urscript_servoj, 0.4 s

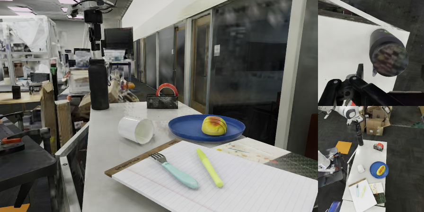R joints -9 11 32 -119 -8 129 45, 534 217 262, 0 1 -100, 33 94 1, 88. Camera 34 -698 238, 68 70 -22, 72 -70 0
servoj([-0.1497, 0.1965, 0.5515, -2.0762, -0.1322, 2.2548, 0.7831])
rq_move(0)

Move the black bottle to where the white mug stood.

servoj([-0.1596, 0.2098, 0.5630, -2.0646, -0.1534, 2.2474, 0.7985])
